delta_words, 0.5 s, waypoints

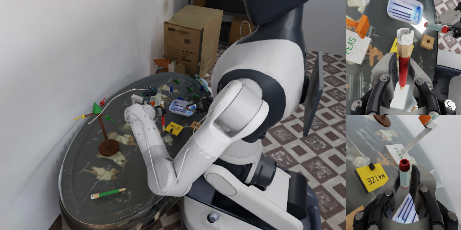R 80 792 888, -98 15 -14, -21 -67 72, 14. L -56 743 810, 33 58 74, 94 -29 -19, 15. Camera 958, 0 69 72, 100 0 0

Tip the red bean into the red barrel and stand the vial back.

R right 35 down 34 away 5 tipnear 21 ccw 1 tipright 6 close 14 L right 0 close 15
